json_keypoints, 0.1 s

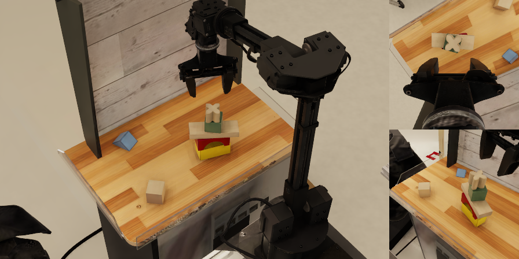R 277 -57 153, -7 1 -100, 51 86 -2, 48. Camera -355 455 966, 53 -40 -75, -62 -79 -1
{"arm": {"points": [285.0, -58.1, 272.7, 259.4, -85.9, 153.9, 293.8, -27.4, 152.2]}}

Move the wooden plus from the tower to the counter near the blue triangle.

{"arm": {"points": [259.5, -47.4, 283.0, 238.0, -74.1, 163.1, 276.8, -18.7, 162.9]}}
